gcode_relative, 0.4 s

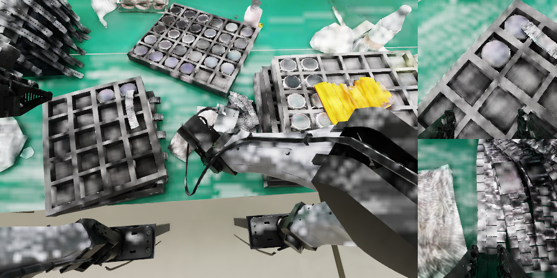R 300 -82 14, 67 -26 -70, -36 -93 0, 17. L 334 349 196, 53 -40 -75, -59 -81 1, 48. Camera 51 -2 547, 38 -6 -92, -7 -100 3

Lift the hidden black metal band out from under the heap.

T1 G91 G1 X2.6 Y-1.8 Z-0.3 A-0.2 B0.2 C0.0 S32.9
